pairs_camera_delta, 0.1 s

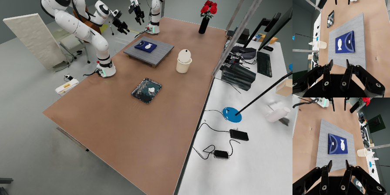R -203 -705 1258, 72 44 53, 61 -4 -79, 53. L -51 -885 1379, 37 90 23, -63 6 78, 53. Camera 862, -2 -59 -81

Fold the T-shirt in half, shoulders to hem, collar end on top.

R: position x=+5 y=+5 z=-2 rotation rx=+0.3 ry=-1.4 rz=-1.4 grip=-1 | L: position x=+2 y=+0 z=+9 rotation rx=+0.4 ry=+0.1 rz=+0.6
